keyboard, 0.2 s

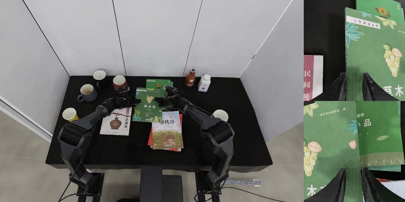R 71 889 527, -27 85 45, 92 37 -15, 19. L -88 884 535, 42 75 51, 90 -43 -11, 20. Camera 970, 1 85 52, 100 -1 0

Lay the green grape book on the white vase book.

R> a20 s11 q1 x1 L> a19 f3 s15 k1 l1 x1
